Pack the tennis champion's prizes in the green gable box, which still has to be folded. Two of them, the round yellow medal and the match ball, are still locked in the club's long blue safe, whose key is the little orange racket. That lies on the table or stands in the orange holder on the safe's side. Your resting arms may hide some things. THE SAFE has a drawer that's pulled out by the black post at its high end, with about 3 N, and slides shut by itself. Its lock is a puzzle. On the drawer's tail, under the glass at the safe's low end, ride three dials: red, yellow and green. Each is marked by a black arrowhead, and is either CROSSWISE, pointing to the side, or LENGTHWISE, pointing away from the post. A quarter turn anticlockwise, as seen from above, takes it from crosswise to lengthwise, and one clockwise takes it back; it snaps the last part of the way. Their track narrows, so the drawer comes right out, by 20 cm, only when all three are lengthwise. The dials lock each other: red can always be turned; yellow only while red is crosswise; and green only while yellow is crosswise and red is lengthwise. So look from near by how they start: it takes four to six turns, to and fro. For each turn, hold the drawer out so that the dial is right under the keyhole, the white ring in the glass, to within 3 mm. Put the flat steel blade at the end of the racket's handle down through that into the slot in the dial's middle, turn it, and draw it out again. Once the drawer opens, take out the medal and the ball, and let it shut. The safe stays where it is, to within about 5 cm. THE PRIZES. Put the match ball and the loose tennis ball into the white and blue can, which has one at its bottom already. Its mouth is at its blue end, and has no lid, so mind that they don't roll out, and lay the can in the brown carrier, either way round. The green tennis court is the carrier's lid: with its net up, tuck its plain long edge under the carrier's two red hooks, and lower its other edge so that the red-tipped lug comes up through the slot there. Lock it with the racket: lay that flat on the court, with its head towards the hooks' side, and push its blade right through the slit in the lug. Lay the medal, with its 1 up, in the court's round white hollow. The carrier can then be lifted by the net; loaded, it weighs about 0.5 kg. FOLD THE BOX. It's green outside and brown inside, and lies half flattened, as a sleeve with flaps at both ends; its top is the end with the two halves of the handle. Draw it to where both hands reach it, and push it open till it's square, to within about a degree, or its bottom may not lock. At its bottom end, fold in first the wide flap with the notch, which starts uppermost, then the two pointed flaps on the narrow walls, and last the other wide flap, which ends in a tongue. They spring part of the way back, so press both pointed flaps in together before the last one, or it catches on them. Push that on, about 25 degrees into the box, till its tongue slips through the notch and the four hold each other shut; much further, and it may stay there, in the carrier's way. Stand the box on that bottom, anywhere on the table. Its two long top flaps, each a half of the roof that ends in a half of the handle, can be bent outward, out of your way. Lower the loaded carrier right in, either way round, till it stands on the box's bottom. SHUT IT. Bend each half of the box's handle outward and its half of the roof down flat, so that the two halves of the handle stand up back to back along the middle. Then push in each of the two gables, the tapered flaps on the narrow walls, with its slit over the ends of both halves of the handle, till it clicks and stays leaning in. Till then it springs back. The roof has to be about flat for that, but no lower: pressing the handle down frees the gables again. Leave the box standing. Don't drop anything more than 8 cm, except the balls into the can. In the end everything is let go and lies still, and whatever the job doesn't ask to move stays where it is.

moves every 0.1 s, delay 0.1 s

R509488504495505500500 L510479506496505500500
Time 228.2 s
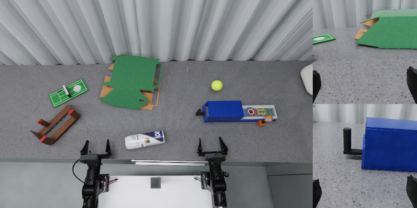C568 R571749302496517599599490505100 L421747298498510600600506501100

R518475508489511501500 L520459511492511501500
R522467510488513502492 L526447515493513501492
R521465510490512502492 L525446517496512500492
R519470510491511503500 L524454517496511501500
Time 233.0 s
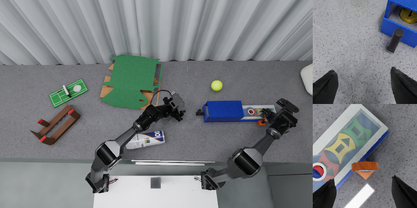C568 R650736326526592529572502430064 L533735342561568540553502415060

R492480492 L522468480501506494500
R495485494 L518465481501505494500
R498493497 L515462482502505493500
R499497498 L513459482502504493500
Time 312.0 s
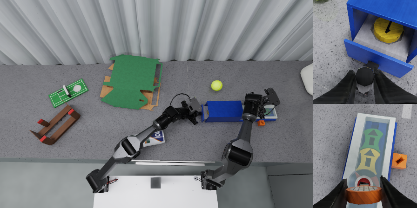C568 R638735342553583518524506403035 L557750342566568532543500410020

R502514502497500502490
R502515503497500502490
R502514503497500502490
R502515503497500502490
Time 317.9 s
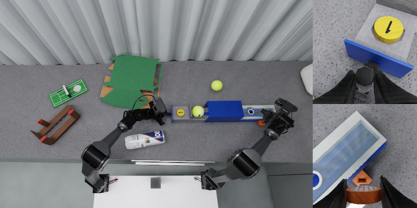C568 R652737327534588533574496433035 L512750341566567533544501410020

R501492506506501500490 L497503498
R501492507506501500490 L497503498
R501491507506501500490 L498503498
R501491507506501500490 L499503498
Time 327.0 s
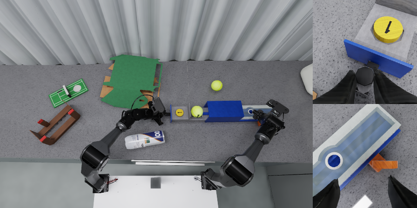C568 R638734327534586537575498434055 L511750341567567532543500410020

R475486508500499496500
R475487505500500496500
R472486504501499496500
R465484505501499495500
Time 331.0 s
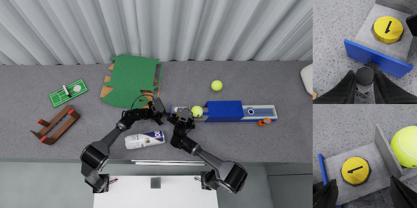C568 R533741332517572567596504471060 L511750341567567532543500410020

R501498505504500493500
R502497506504500493500
R502497506504500493500
R502497505505500493500
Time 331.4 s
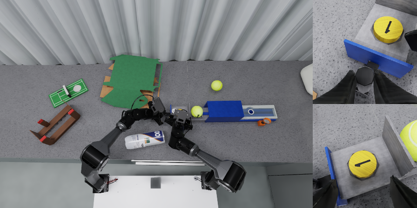C568 R530743331515573567596505473060 L511750341567567532543500410020

R502497505505500493500
R505495506505501493500
R508494507504502493500
R510493508504502492500
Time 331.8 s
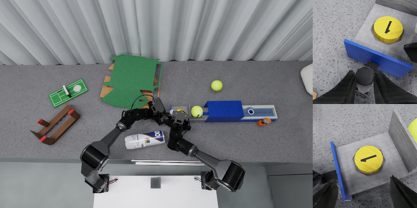C568 R528744330513573568597506475060 L511750341567567532543500410020

R510493508505502492500
R510492508505502492500
R510492508505502493500
R511492508504502492500
R511492507504502492500
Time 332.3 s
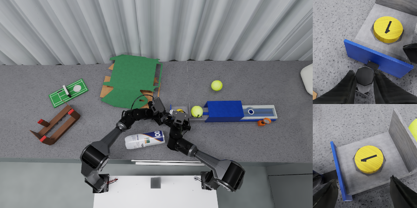C568 R528744330513572568597506475060 L511750341567567532543500410020

R511492507504502492500
R510492507504502493500
R510492508505502493500
R510492508504501493500
R510492507504502492500
R511495509504502492500
R511497511504502492500
R511498513504501493500
R513499514505502492500
R514500515505502492500
R514499514505502492500
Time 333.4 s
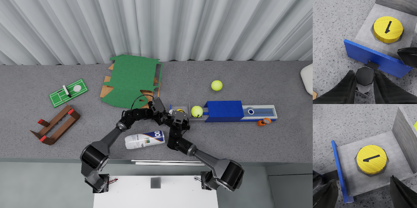C568 R527746331513573568597506476060 L511750341567567532543500410020

R514496512504502492500
R514494510504503492500
R513493509504503492500
R513493509504503493500
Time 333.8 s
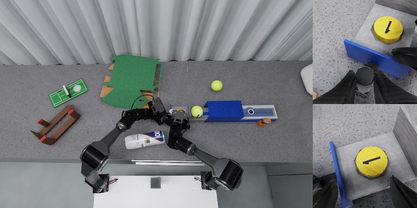C568 R527747332512572568597506476060 L511750341567567532543500410020

R512493509504502493500
R512492509504502493500
R513492508504503492500
R513492508504503492500
R513492508504503492500
R512492508504502493500
R512492508504502493500
R512492508504502492500
R513492508504502492500
R513493508504503492500
R512492508504502493500
R512492508504502493500
R512493508504502492500
R513492508504503492500
R513492508504503493500
R512492508504502493500
R512493508504502492500
R512492508504502492500
R513492508504503492500
R512492508504502493500
R512492508504502493500
R512492508504502493500
R513492508504503492500
R513492508504503492500
R513492508504503493500
R512492508504502493500
R512492508504502492500
R512492508504502492500
R513492508504502493500
R512492508504502493500
R512492508504503493500
R513493508504503492500
R513492508504503492500
R512492508504502493500
R512492508504502493500
R512492508504502492500
R513492508504503492500
R513492508504503492500
R512492508504502493500
R521495520507504489500
R530498531509505484500
R530501531508505485500
R524502525506503488500
R519500519505503491500
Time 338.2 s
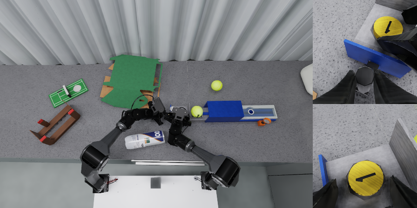C568 R531750338518569570597501474060 L511750341567567532543500410020

R517499516504503492500
R516495513504503492500
R515493510504502492500
R514493508504502492494
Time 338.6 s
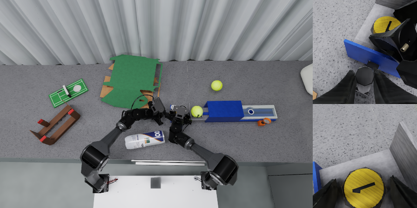C568 R532752341519569570596501474060 L511750341567567532543500410020

R513492507504502492494
R514492507504502492488
R514492507504503492488
R514492507504503492488
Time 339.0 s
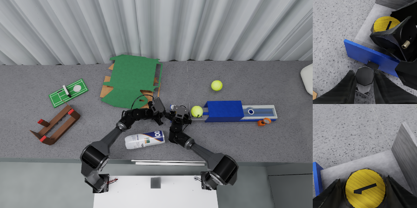C568 R532752341518569570597501475048 L511750341567567532543500410020

R515492506504503492488
R515492506504503492488
R515492506504503492494
R515492506504503492494
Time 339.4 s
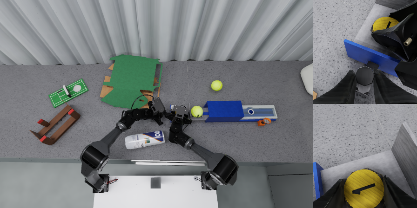C568 R532752341518569571597501475043 L511750341567567532543500410020

R515475500501500492494
R516459495498496492504
R517461490496493492500
R518471487496493494500
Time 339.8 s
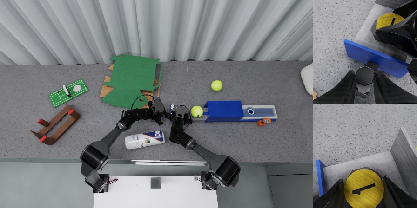C568 R532748340515571569598499480043 L511750341567567532543500410020

R518484486495494493500
R517491486495493493500
R515495480494488494500
R513495474494483495500
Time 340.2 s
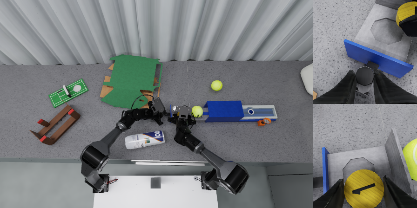C568 R534743333507576565600498491043 L511750341567567532543500410020

R507496471496479498500
R502497471498476499500
R499501471500476500500
R497504472502475501500
